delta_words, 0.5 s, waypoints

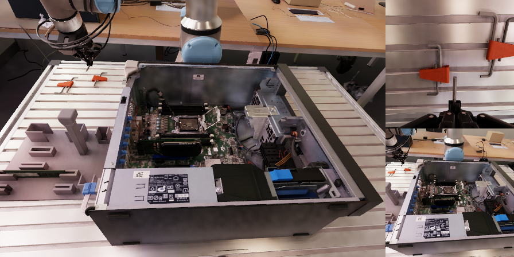R -346 426 713, -4 92 38, -100 -2 -5, 3. Camera 484, 5 73 69, 100 -7 0

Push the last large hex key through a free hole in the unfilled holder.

R right 10 down 30 away 40 tipaway 4 tipright 1 close 3
